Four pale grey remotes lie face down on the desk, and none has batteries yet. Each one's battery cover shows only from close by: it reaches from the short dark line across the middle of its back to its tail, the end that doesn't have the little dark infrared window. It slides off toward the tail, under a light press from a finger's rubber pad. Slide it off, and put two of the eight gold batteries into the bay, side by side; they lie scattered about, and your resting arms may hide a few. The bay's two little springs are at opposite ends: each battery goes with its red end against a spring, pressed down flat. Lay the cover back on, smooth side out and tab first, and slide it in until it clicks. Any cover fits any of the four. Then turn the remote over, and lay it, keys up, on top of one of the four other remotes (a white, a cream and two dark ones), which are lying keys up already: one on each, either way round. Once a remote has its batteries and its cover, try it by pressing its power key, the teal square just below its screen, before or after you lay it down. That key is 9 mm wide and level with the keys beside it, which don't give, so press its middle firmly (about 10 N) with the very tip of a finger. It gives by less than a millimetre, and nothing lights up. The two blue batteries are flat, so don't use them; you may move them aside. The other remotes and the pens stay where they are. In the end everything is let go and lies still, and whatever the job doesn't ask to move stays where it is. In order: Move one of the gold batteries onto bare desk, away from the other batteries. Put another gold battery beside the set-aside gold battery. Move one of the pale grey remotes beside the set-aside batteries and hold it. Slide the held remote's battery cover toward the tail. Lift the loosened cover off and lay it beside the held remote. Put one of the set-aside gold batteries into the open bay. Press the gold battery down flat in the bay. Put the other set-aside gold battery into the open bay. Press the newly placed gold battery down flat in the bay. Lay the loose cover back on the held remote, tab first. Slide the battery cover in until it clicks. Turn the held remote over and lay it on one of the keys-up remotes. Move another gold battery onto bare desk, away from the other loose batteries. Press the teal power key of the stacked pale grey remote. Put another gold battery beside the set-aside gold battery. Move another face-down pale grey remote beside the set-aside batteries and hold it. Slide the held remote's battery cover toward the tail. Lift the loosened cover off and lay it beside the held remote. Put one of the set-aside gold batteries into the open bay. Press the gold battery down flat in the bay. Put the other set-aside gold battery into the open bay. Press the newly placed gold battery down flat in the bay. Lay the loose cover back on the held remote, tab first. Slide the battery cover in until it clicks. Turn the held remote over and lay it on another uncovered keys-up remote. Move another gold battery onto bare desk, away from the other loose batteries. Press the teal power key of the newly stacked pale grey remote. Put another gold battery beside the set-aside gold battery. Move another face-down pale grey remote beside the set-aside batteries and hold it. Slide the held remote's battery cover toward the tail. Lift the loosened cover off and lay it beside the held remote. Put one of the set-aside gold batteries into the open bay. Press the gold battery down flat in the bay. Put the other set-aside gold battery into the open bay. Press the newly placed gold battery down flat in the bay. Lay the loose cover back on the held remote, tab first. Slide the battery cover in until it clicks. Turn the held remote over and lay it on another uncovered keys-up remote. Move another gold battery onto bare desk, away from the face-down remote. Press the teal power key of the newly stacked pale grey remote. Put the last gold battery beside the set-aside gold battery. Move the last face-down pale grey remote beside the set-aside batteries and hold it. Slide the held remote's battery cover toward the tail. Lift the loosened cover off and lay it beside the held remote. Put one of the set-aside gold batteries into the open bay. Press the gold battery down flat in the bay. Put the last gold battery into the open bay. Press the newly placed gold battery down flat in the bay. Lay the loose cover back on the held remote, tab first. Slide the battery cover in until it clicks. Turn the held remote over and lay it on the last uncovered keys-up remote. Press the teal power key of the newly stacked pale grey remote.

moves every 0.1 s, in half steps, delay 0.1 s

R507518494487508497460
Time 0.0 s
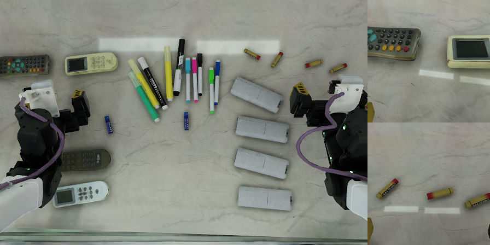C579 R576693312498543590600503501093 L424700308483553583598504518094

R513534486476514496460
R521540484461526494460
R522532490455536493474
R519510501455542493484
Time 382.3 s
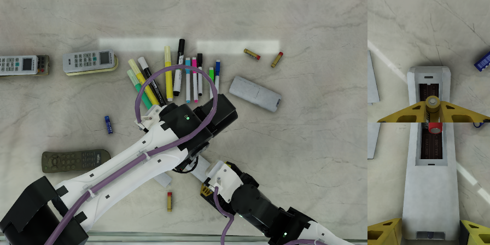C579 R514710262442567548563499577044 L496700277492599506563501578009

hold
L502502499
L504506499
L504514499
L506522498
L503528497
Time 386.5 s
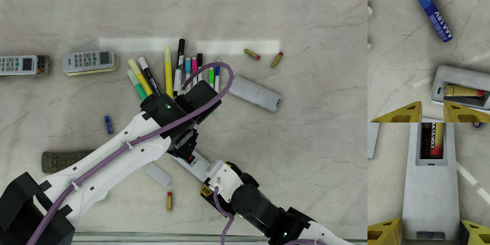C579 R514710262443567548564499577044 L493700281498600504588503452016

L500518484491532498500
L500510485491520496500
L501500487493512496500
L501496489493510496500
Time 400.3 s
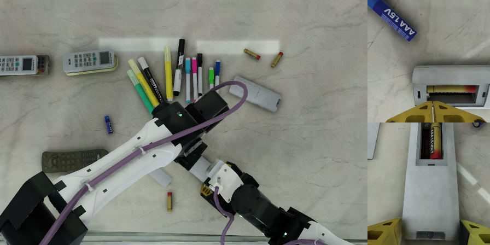C579 R514710262443567548564500577044 L496703277498600501577502436000

L505470495
L505470495
L505474495
L503480495
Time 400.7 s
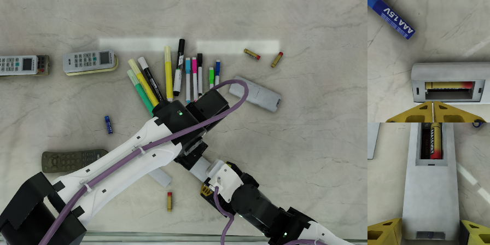C579 R514710262443567548564500577044 L497702277498600500577501436000

L501484496
L502486499
L502488501
L503492503
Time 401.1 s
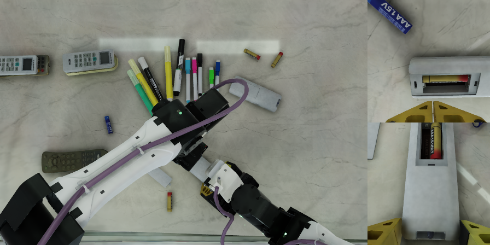C579 R514710262443567548564500577044 L496700276498600498577500436000

L502496501
hold
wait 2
L501492502500500500526
L501484502500500500526
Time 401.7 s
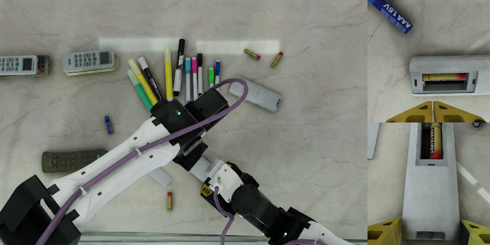C579 R514710262443567548564500577044 L497700276499600499577500436004

L488482485499494502517
L473486468496488507500
L476490455502472499500
L482500447507458494500
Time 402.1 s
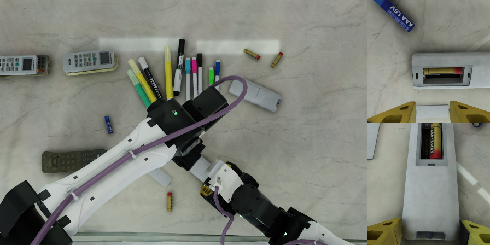C579 R514710262443567548564500577044 L497696276501600500577500437026

L483516426511440493500
L492526415516428490500
L493538401516418492500
L492544397517412495500
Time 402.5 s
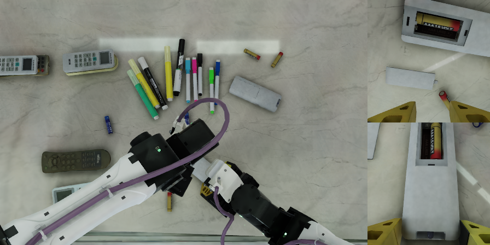C579 R514710262443567548564500577044 L491695260502600502591499458026

L499542418518420497500
L502542437518428497500
L503534472516444498500
L502530493515458500500
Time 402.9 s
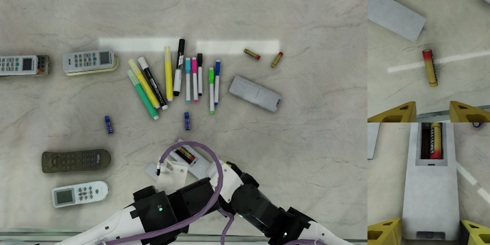C579 R514710262443567548564499577044 L490699244501600506599500486026

L502522508513472501500
L499520511511482501500
L496520509509488504500
L496520509509492504500
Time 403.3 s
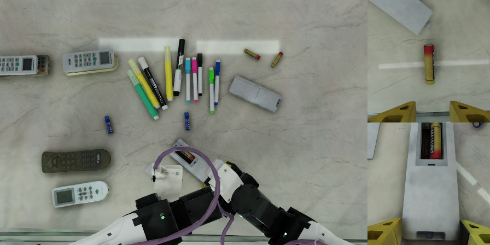C579 R514710262443567548564499577044 L491700243501600508600499499026

L496520509509494504500
L496520509509494504500
L495520505507496504500
L495518503503498503500
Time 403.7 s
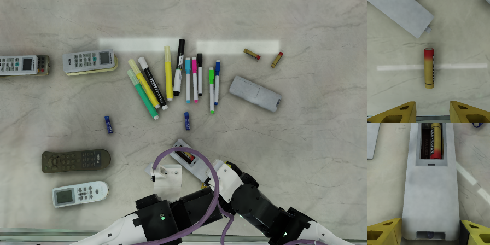C579 R514710262443567548564499577044 L491701244501599510600499501026

L497514503
L496510501
L498506501
L498504499
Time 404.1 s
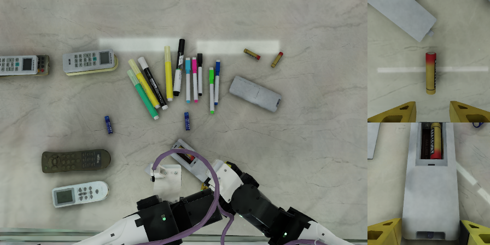C579 R514710262443567548564499577044 L491702244500599512600500502026

hold
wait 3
L500506500
L502514501500502500500
L504528501
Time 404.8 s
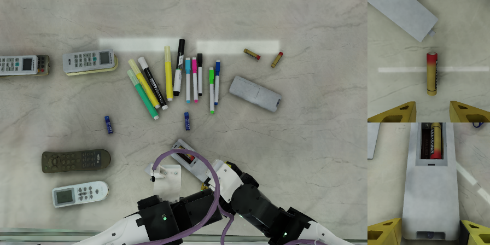C579 R514710262443567548564499577044 L490703244499599511600500502026

L506536500501504498500
L504538501
L502534501501502498500
L507522502
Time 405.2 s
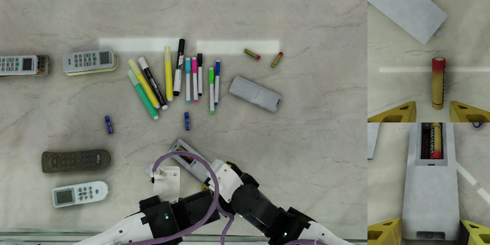C579 R514710262443567548564499577044 L489709243498599511600502502026

L509512504
L509504504
L507500502
hold
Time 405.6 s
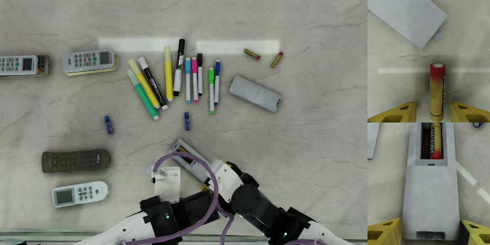C579 R514710262443567548564499577044 L490711243499599511600501502026

hold
hold
L501500502500502500482
L500500500500502500482
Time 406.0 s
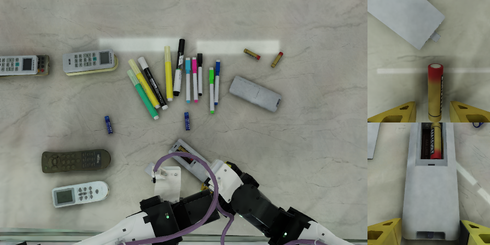C579 R514710262443567548564499577044 L490711244499599511600500502021

L500500500500502500491
hold
hold
hold
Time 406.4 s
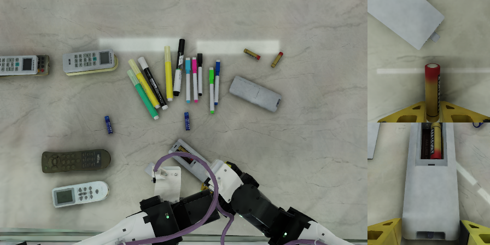C579 R514710262443567548564499577044 L490711244500599511600500501009

L502474501
L505446503
L495430514494490500500
L486416524488480501500
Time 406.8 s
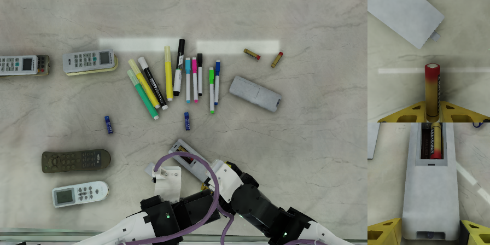C579 R514710262443567548564499577044 L490710244499599511600501501009

L482424550475452500500
L482436565463432501500
L514444577457408493500
L542456574455396487500
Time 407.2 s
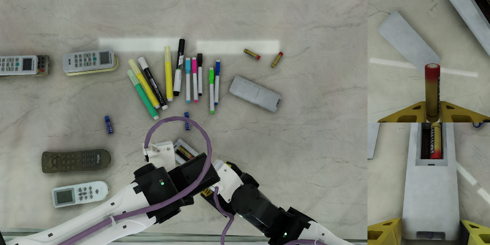C579 R514710262443567548564499577044 L490700257500600505597499524009

L559466551461400483500
L562472533467406484500
L553484515476430486500
L547494513483448484500
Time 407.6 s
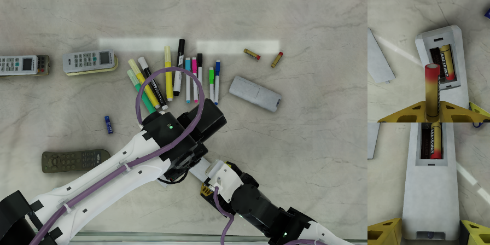C579 R514710262443567548564499577044 L499697270509600495577497564009

L519508495485466491500
L505518488486476495500
L501516487487484497500
L499512488487488499500
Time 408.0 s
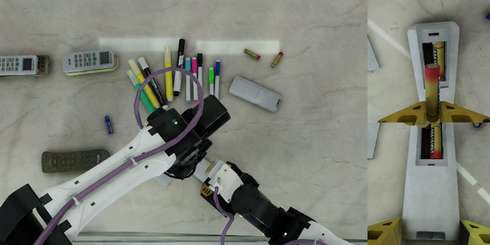C579 R514710262443567548564499577044 L501699270511599493567498574009

L504502493491490496500
L505498495491490496500
L505498495493490496500
L505498495493492496500
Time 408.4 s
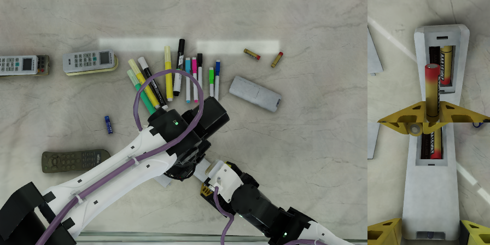C579 R514710262443567548564499577044 L501700269510599491566500575009

L505498495493494496500
L503498495495496497500
L501500498
L501500498
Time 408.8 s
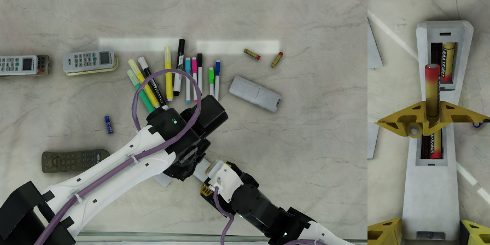C579 R514710262443567548564499577044 L501700269512599489564501577009

hold
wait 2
L500504500
L501506502
L503514503
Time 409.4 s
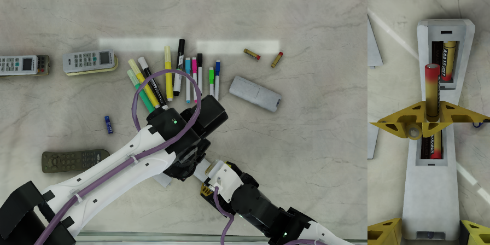C579 R514710262443567548564499577044 L501700269513599489563501577009

L505520505500500500500
L505524505
L503524505
L503522503
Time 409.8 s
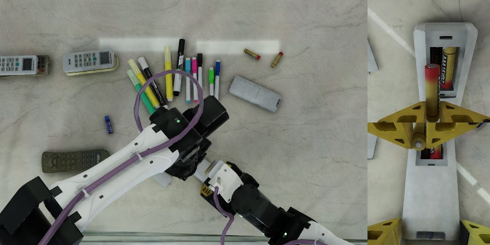C579 R514710262443567548564499577044 L502703269512599488563502577009

L501522502
L501516502
L500514500
L498512499
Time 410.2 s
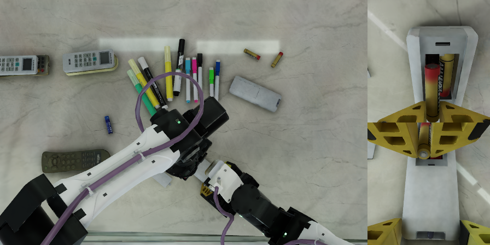C579 R514710262443567548564499577044 L502705269513599489563501577009

L498508499
L498506499
L498504499
L498504499
L498504499
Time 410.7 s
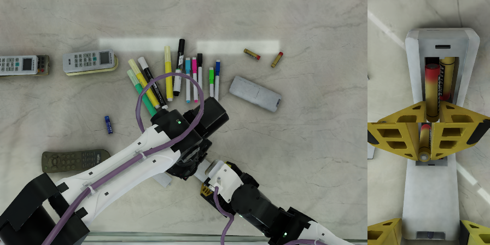C579 R514710262443567548564499577044 L502706269513599489563501577009

L498504499
L498502499
hold
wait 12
L498500499500500500508
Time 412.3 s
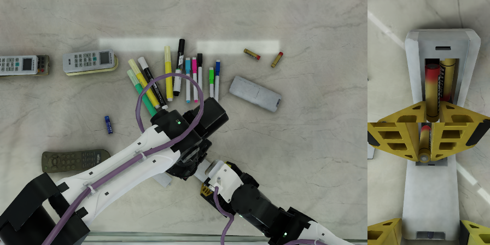C579 R514710262443567548564499577044 L502706269513599489563501577009

L498500499500500500508
L498500499500500500506
L494502493
L495500495
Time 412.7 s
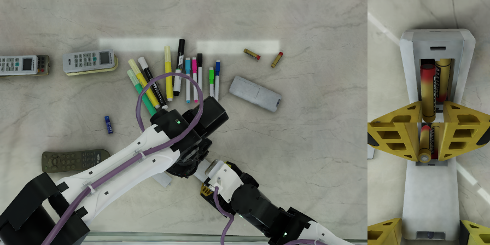C579 R514710262443567548564499577044 L503706270514598489563500578016

L494502493
L497470497500500500500
L500440500501500498500
L500426500
L502414501505502495500
L510422514515518486500
L511434520524536479500
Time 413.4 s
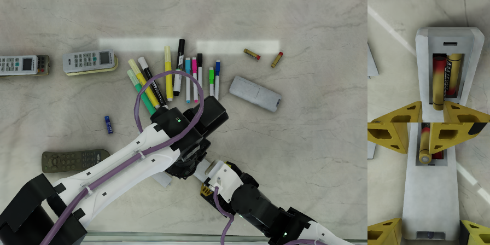C579 R514710262443567548563499577044 L501704269511598487563503577016

L517442527535568468500
L522452527543592460500
L530454519544616447500
L542448510541630436500
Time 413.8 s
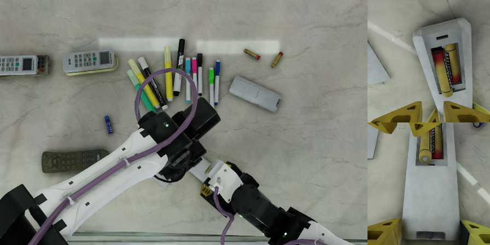C579 R514710262443567548563499577044 L499701268514598489579495562016

L549458504531636430500
L551470499524640426500
L550466503519634431500
L545464505517628438500
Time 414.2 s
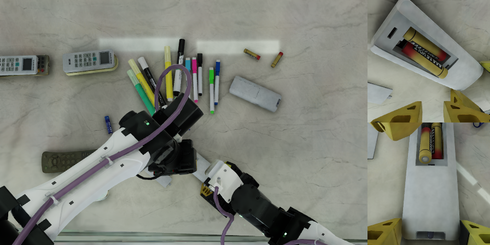C579 R514710262443567548563499577044 L500700266532592479595468501016

L535480501515606453500
L521494494512586466500
L520498499516558475500
L529496515519538478500
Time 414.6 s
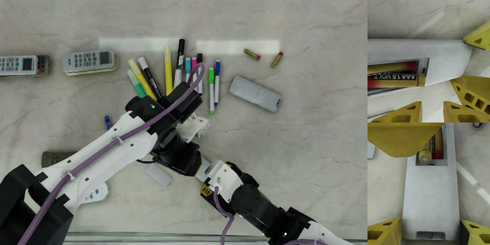C579 R514710262443567548563499577044 L502703265534587465578453459016

L535482522520524480500
L535478524516516481500
L533478524514512484500
L534478526514508484500
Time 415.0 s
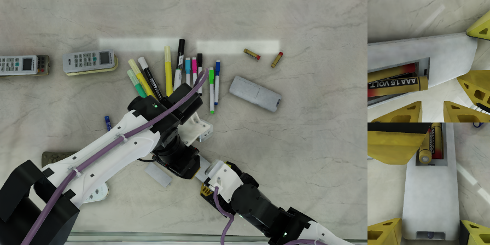C579 R514710262443567548563499577044 L501704264533587464573452451016

L533476524514508484500
L533476524514508484500
L531480523513506486500
L523486517510504489500
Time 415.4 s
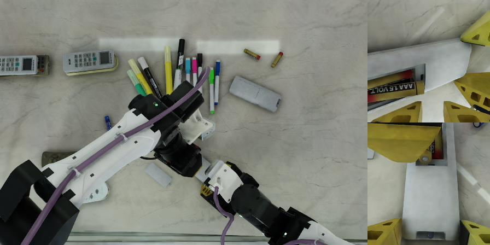C579 R514710262443567548563499577044 L503703266535587466570451448016

L514492507504502493500
L508496500
L506496498
L503496497
